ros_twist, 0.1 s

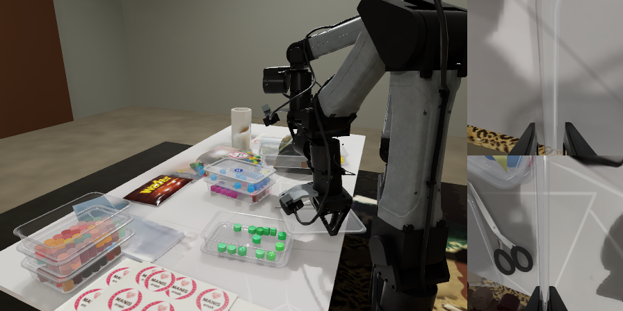R 252 -189 126, -9 24 -97, 26 -93 -26, 5. L 128 19 18, -15 -5 -99, 44 -90 -2, 19. Camera 75 653 394, 38 -86 -33, -92 -40 0

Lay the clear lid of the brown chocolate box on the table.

right_twist: {linear: {x: 0.000, y: 0.000, z: 0.000}, angular: {x: 0.00, y: 0.00, z: 0.00}}
right_gripper: {position: 0.003}
left_twist: {linear: {x: 0.010, y: -0.001, z: 0.058}, angular: {x: 0.00, y: 0.00, z: 0.00}}
left_gripper: {position: 0.020}
